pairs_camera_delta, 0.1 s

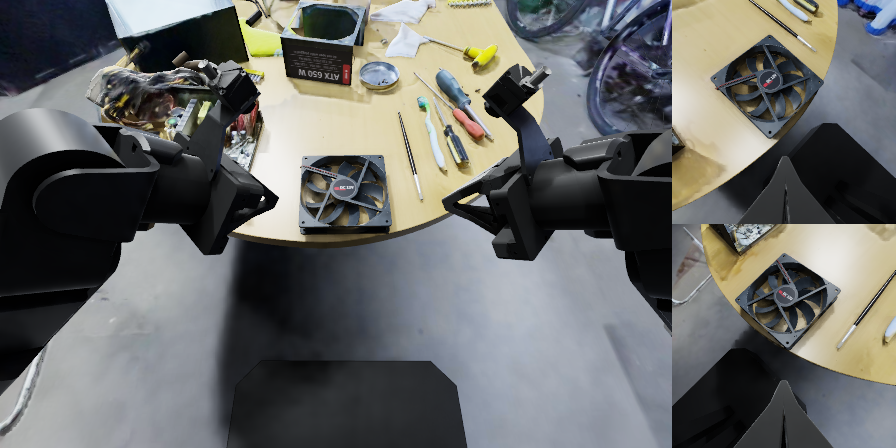R 127 -22 324, -52 2 85, 71 -54 45, 0. L -74 -25 326, 54 4 84, 69 55 -46, 0. Base. Camera 407, 0 -50 -87

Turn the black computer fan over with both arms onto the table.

R: position x=+0 y=+0 z=+0 | L: rotation rx=+0.0 ry=-0.1 rz=+0.0 | base forward=+10 left=-3 turn_left=+0.3
